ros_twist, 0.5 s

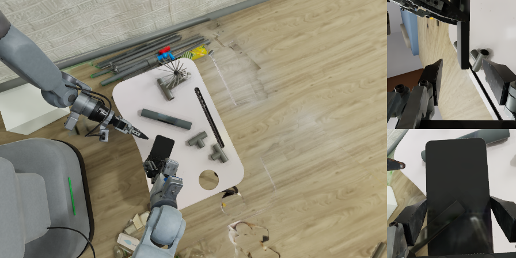R 459 60 128, -1 65 -76, 79 -46 -41, 71. L 427 138 171, 67 -58 -46, -28 37 -89, 45. Camera 568 -12 1019, 4 16 -99, 97 -24 0

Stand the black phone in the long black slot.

right_twist: {linear: {x: 0.004, y: 0.000, z: 0.003}, angular: {x: 0.01, y: 0.01, z: -0.01}}
right_gripper: {position: 0.030}
left_twist: {linear: {x: 0.001, y: -0.002, z: 0.000}, angular: {x: 0.00, y: 0.00, z: 0.00}}
left_gripper: {position: 0.044}
